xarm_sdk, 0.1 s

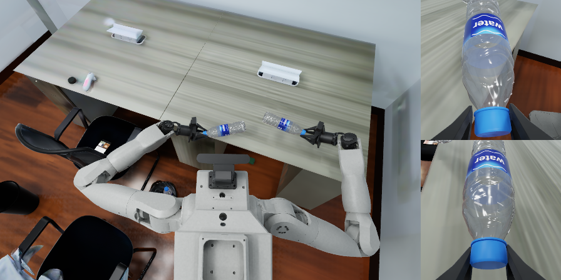R 452 -433 115, 45 78 -43, 88 -46 10, 31. L 455 87 86, 4 -95 -32, -99 -7 8, 36. Camera -151 24 1142, 47 3 -88, 3 -100 -2
right.set_servo_cartesian([452.4, -433.3, 115.2, 166.9, -63.7, 74.6])
right.set_gripper_position(294)
left.set_servo_cartesian([455.4, 86.5, 86.1, 166.8, -70.6, -73.6])
left.set_gripper_position(342)

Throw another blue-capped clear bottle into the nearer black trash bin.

right.set_servo_cartesian([444.6, -408.4, 112.5, 165.9, -63.7, 76.3])
right.set_gripper_position(0)
left.set_servo_cartesian([450.9, 112.2, 74.8, 170.5, -69.3, -79.3])
left.set_gripper_position(0)
